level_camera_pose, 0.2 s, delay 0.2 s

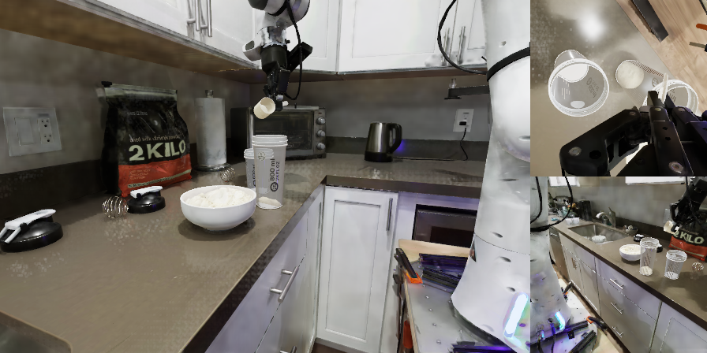R 38 -18 809, 9 94 -32, 41 -33 -85, 4. Camera 245, 0 23 97, 100 0 0
R509496452509594468541467415004

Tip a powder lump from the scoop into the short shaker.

R508500466502596471543473414000
